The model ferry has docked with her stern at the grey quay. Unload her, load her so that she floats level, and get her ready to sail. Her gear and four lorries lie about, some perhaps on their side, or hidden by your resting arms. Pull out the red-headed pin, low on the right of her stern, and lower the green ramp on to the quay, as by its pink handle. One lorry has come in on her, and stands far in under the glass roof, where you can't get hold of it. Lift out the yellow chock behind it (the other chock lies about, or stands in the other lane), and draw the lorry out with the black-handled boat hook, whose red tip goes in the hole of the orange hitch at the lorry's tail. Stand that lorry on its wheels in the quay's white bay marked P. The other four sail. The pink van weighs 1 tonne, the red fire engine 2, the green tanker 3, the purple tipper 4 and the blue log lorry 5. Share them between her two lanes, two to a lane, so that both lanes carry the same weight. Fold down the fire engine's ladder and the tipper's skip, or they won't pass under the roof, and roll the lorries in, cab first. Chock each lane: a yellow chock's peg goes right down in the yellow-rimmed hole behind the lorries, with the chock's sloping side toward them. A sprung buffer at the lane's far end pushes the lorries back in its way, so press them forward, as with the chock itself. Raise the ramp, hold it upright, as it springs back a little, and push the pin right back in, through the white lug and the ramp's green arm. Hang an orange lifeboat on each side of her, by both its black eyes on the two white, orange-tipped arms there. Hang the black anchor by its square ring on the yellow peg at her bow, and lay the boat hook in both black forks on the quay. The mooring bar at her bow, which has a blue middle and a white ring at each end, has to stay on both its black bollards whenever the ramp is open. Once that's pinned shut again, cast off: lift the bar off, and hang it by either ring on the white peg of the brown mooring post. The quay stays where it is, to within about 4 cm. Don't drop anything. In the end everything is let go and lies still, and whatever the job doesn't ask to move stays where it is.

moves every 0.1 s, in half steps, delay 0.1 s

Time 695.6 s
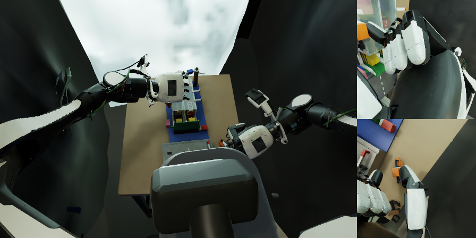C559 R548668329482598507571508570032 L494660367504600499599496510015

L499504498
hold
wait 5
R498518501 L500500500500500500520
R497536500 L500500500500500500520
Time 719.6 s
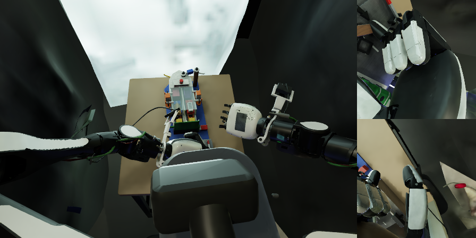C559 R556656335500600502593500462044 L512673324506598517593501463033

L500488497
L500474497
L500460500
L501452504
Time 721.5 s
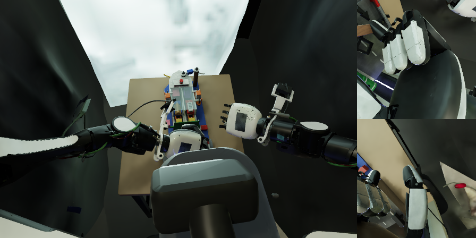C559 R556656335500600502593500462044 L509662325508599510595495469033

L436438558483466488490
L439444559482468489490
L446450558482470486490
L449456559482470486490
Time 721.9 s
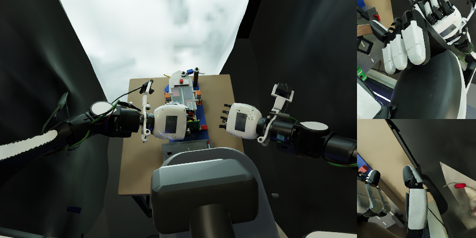C559 R556656335500600502593500462044 L500651334516599498598484491033

L454466558479470486490
L458470560479470486490
L460478560478472487490
L465480559478472487490
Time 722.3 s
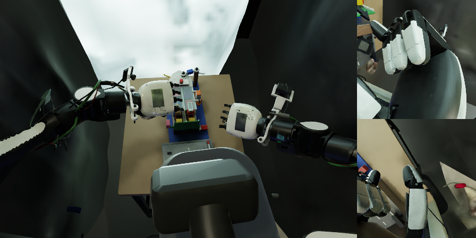C559 R556656335500600502593500462044 L490644345528595484595474517033

L470486560478474487490
L475490559476474485490
L478496560475474487490
L478500560476474488490
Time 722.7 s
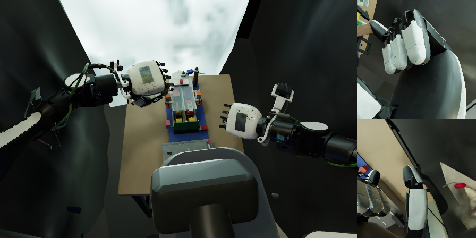C559 R556656335500600502593500462044 L485642355541587474587470539033

L480502560476474488490
L482504559475474487490
L483508560476474485490
L486510561478474487490
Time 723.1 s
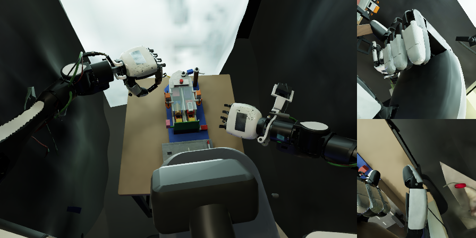C559 R556656335500600502593500462044 L481642365555577468575470559033

L488518560474474489490
L491524557474474489490
L495530559476474488490
L499536558474472489490
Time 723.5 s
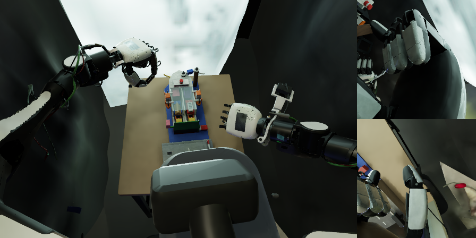C559 R556656335500600502593500462044 L478644375566567466563475574033

L502544559476472491490
L508550560477472493490
L514558558477472493490
L517562555480472493490
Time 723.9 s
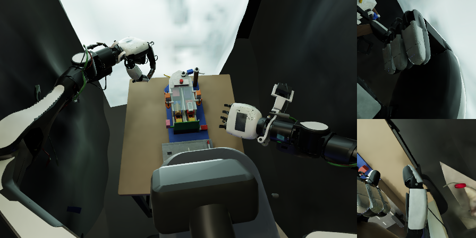C559 R556656335500600502593500462044 L478652385578555470545485588033

L518548537486482495490
L519544528489486498490
L517540525490486497490
L514538525492486499490
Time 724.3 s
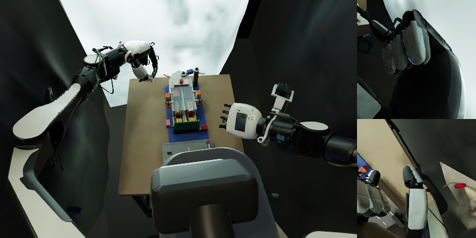C559 R556656335500600502593500462044 L480660393583550476532492594033

L513534520492488499490
L512528516494490499490
L509518508
L511516502
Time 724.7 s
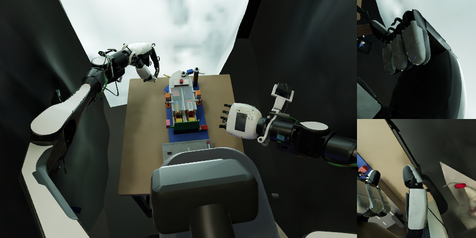C559 R556656335500600502593500462044 L481665396586548481524496597033

L513514500497498500490
L513516500
L514514499497496500490
L514514499
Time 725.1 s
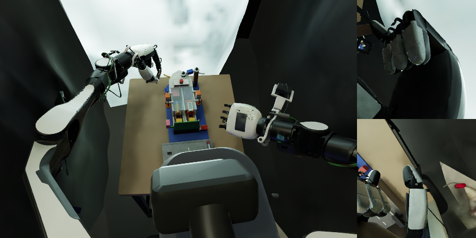C559 R556656335500600502593500462044 L483667397586547482522497597033

L512514499
L509510498
L506508498
L500504500
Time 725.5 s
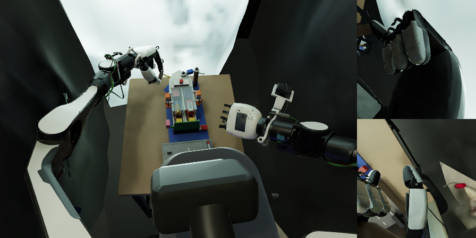C559 R556656335500600502593500462044 L485668397587547482522497597033

L500504500
hold
hold
hold
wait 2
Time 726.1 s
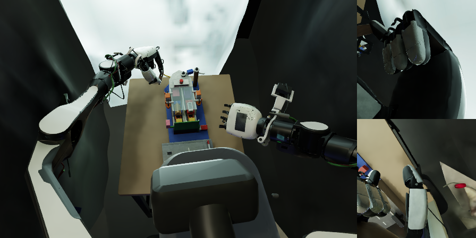C559 R556656335500600502593500462044 L485668397586547482522497598033

hold
L503502498500500503490
L509504496499504506490
L515502494
L520500493
L518498494500504497490
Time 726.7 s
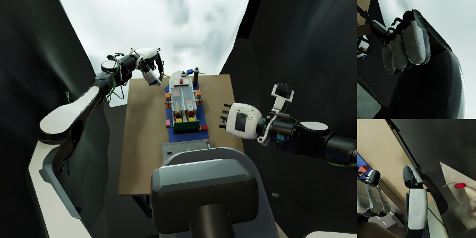C559 R556656335500600502593500462044 L486670396585550481523499597033

L515500494
L512502493499504498490
L512502493
L511508494
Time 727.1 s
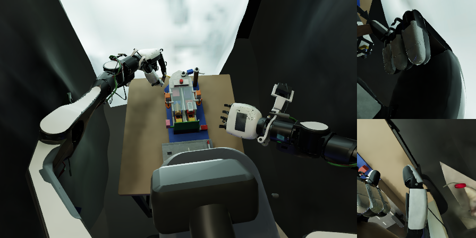C559 R556656335500600502593500462044 L488670395585549479525499597033

L508512497498502501490
L503510498
L503504500
L502500499
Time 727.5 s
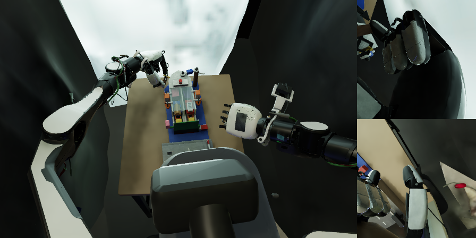C559 R556656335500600502593500462044 L489671395584549478525499597033

hold
hold
R484498525502506503488 L502500499500500500519
R467496550503514508488 L502500499500500500519
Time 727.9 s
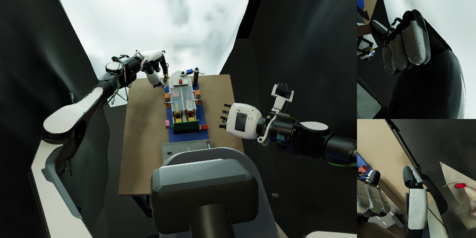C559 R555656336500600502592501462044 L489671395584549478525499597033

R470496540503510508491 L502500499500500500516
R463498541500508507500 L491484502500500500509
R459498551500514507500 L482468503500500500506
R451494567502516506500 L474454509502500499505
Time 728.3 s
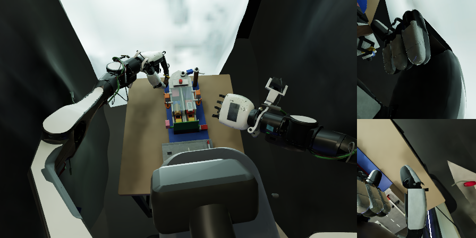C559 R550656344496600503589505454036 L489671394584549477526501597041

R461496542502508506500 L479464509
R460496540501510504500 L477472503506504505500
R459496551501516504500 L474472495508512511500
R451494567502518503500 L468466491511516512500
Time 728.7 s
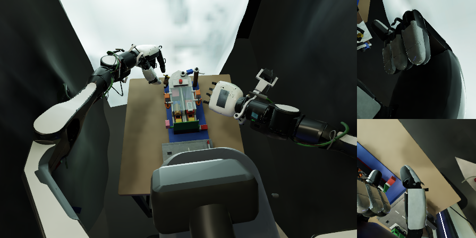C559 R544655354493600503582507443036 L485665394581553475530499595042

R461496545504508502500 L478472497509508506500
R457496543500510503500 L476480485508508507500
R457496553498516501500 L474482472511514512500
R451494567500522503500 L472478463512518513500
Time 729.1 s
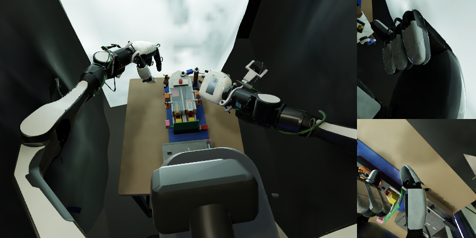C559 R538654364492600504576508435036 L481661391574560472539495592042

R458496544500512503500 L478482474508510507500
R457496543500512500500 L474484469508508507500
R454496552500518500500 L472486456511514512500
R450492566499524498500 L470484445512518513500
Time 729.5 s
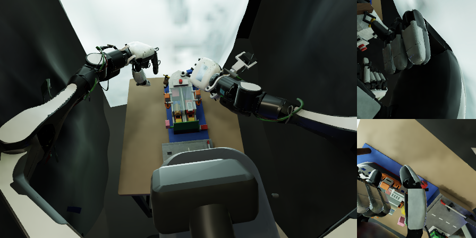C559 R532654372492600504569509428036 L478659386568566470547492588042

R457494540500514500500 L477488463508510507500
R455494539500514500500 L476488455508508507500
R453496551499520498500 L471488442511514512500
R453496561500524497500 L472488431511518512500
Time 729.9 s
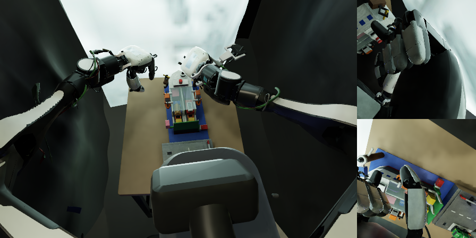C559 R526653383494600505557507418036 L474657375559574468557490581042

R447494555502524499500 L471490429511514512500
R447494553502522499500 L470496425510512513500
R449494551503522498500 L473496425508512511500
R459496536503514500500 L479496446505508506500
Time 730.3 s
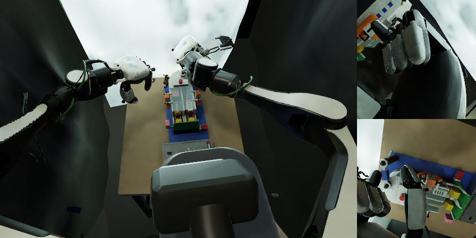C559 R519652394496600507542508410036 L470656362549581468567489573042

R472498513 L481498455504506505500
R486498501 L484502459505504506500
R496498501 L487502460504504505500
L490502467502504503500
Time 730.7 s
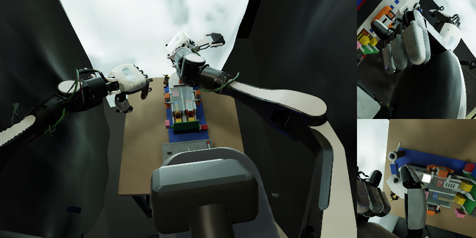C559 R515652395496600507541508409036 L468656355544584469570489570042

L489500473501502504500
L493500478
L495500481501502502500
L494500485504502502500
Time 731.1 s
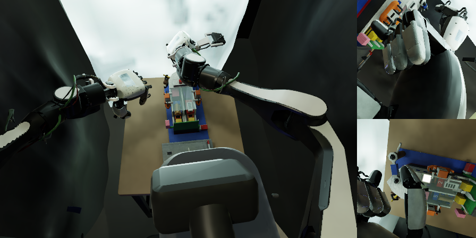C559 R515652396496600507541508409036 L467656351542585469572490569042

L492502483
L494502482500502503500
L496500488
L498498497
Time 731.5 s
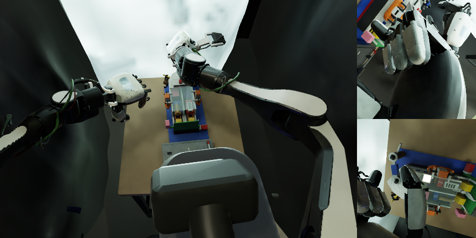C559 R515652396496600507541508409036 L466656348540586469573490567042

hold
hold
hold
R498518501502502499500
R498536504
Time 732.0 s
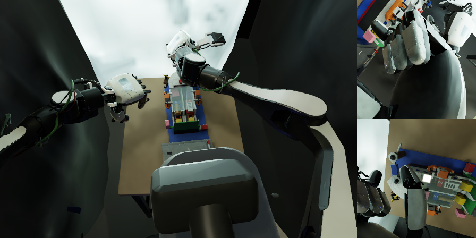C559 R515651396495599508540510409036 L466656347540586469573490568042

R498548504
R496552498
R496540498
R497530500
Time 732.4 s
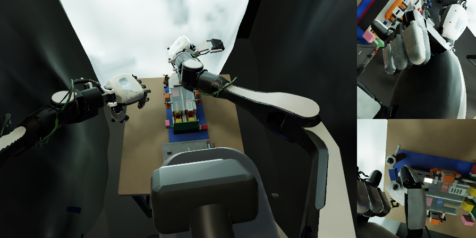C559 R516659397496600509539510408036 L466656348540586469573490568042

R497518500
R497508500
R497504500499500498466
R499502498499500498466
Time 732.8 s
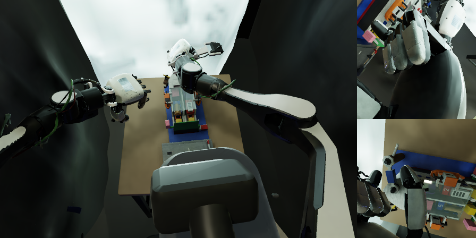C559 R515661397496600508539509408022 L466656348540586469573490568042

R499502498500500500480
R498502497500500500491
R499502498500500500491
R499502498500500500491
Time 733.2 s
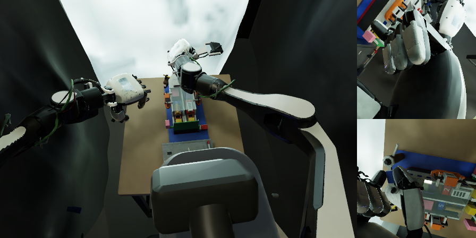C559 R515661397496600508539509408012 L466656348540586469573490568042

R499476498
R500452500
R497460500
R496478498
R500494500
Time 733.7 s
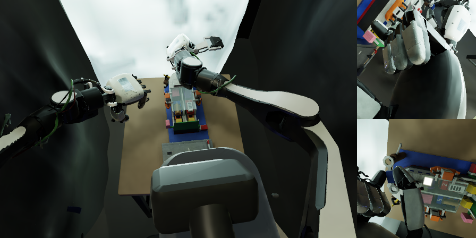C559 R515655397496600508539509408012 L466656348540586469573490568042

hold
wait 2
R518498501502508513491
R534494502505514529491
R551494504504514532491
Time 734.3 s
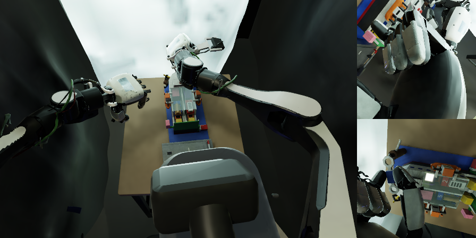C559 R514655396485598510534514407012 L466656348540586469573490568042

R559494505504516532491
R559498505504516532491
R552502503503514533491
R548508501503512533492
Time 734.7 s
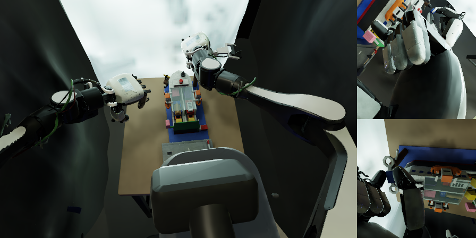C559 R523655397462591515519523405012 L466656348540586469573490568042

R546510501501512532492
R543512500499510531492
R541514501498510534492
R540516500498510534492
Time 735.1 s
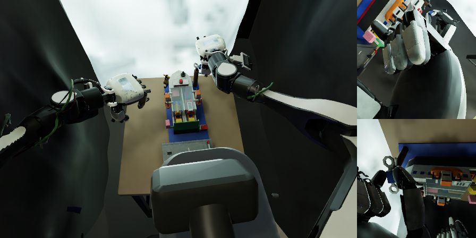C559 R528656397440578518505527404012 L466656348540586469573490568042

R540520500497510532492
R538522501494510532492
R537524499494510532492
R533528500494510532492
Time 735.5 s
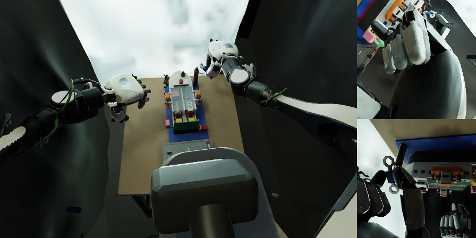C559 R532659397422560520493523403012 L466656348540586469573490568042

R534530502493510530492
R528536501490510530492
R524538499490510530492
R517540500492508526492
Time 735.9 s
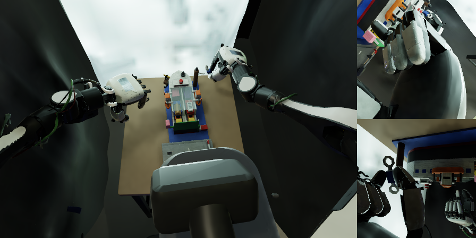C559 R535664397411539523481514403012 L466656348540586469573490568042

R512540499493506520492
R507534500495504516492
R500524497496502511492
R494518499
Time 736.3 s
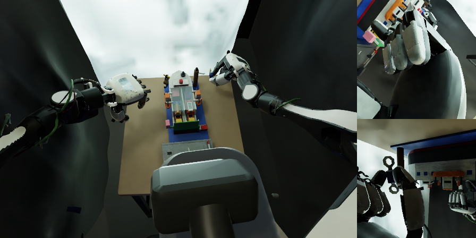C559 R537670397407528525476507403012 L466656348540586469573490568042

R488512501498500504492
R483510500499500506492
R483512500499500506492
R483510500
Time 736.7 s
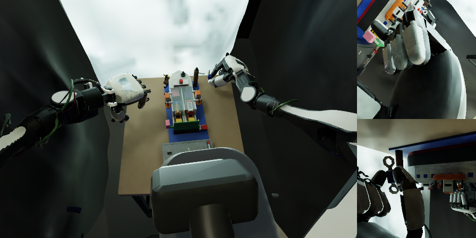C559 R536671397407525525476506403012 L466656348540586469573490568042

R488508501
R493504500
hold
hold
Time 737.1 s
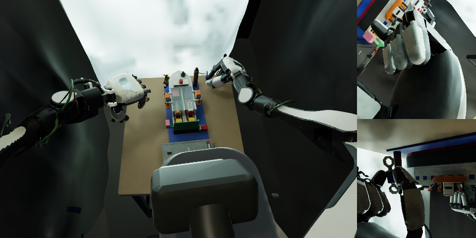C559 R534673397406525525476505403012 L466656348540586469573490568042

hold
R494500502
R488502504502498499492
R487502502
R484502502
R484500502
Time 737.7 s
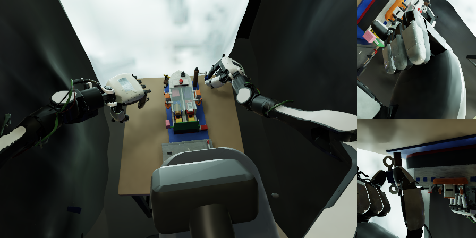C559 R533673397406525524477506403012 L466656348540586469573490568042

R487500502
R484500502501498502492
R482498503
R485498504
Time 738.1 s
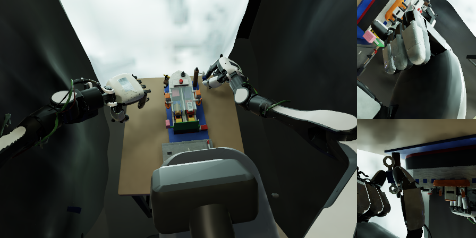C559 R530674398406525524477506403012 L466656348540586469573490568042

R485500504
R487502502
R491502502
R493500500
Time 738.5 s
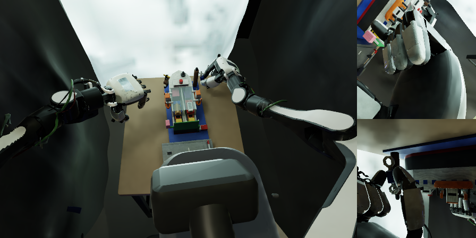C559 R528674398406525524477507403012 L466656348540586469573490568042

hold
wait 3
R498500501500500503525
R500500500500500503525
R512484496500500500517
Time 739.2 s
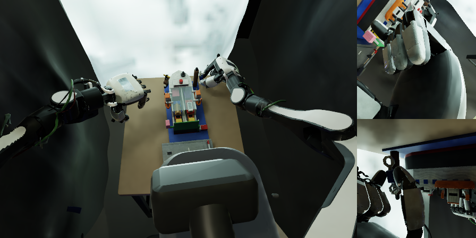C559 R528674399406524524477507403020 L466656348540586469573490568042

R521468491500500500512
R531450494501500502508
R540440500501502502506
R546432505501502502505
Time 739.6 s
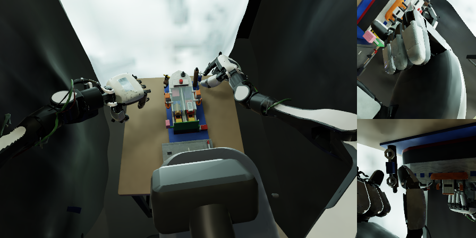C559 R531668397406525523478506403027 L466656348540586469573490568042

R546428505
R534452505
R518476504
R507494500
